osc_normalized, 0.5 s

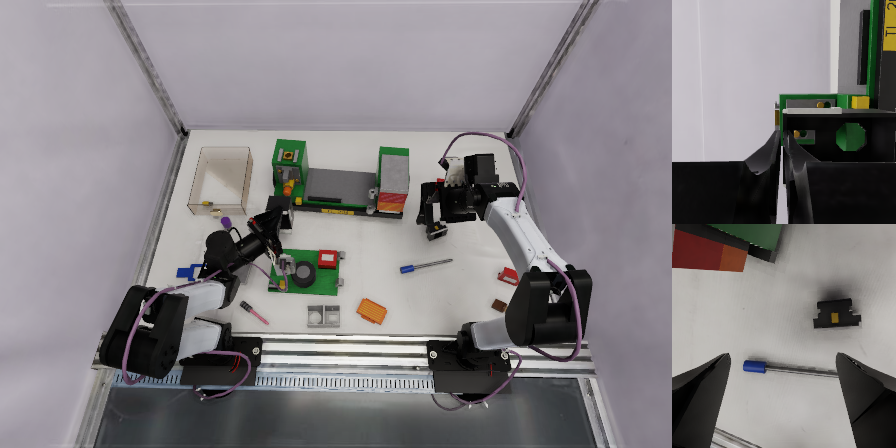R 321 -233 138, 47 33 -82, 25 -94 -24, 89. L 308 166 167, 66 -75 -4, -6 1 -100, 4. Camera -173 12 956, 50 1 -87, 2 -100 -1

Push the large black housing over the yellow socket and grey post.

[0.000, 0.000, 0.000, 0.000, 0.000, 0.000, -1.00, 0.152, -0.027, -0.028, -0.009, -0.029, -0.019, 1.00]
